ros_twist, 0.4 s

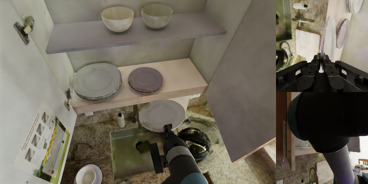R 382 -173 905, 81 -17 -56, 58 9 81, 4. Camera 147 5 1455, 63 -16 -76, -24 -97 0

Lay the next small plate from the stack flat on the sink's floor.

twist: {linear: {x: 0.014, y: -0.014, z: -0.035}, angular: {x: 0.02, y: 0.05, z: 0.08}}
gripper: {position: 0.000}
